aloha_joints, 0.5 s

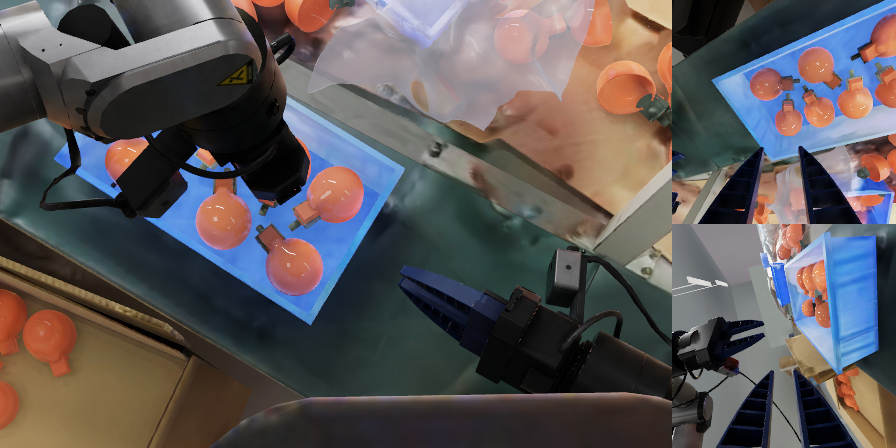R joints 16 -22 8 -100 66 -52 84, 294 -68 170, 55 82 -13, -25 1 -97, 20. L joints -84 46 -77 -88 -89 -72 84, 398 61 197, -1 -13 -99, 81 58 -8, 34. Camera 122 5 930, 29 -1 -96, -2 -100 0
[-1.472, 0.795, -1.340, -1.542, -1.556, -1.264, 1.462, 0.33, 0.286, -0.392, 0.132, -1.749, 1.146, -0.912, 1.464, 0.19]

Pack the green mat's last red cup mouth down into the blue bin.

done
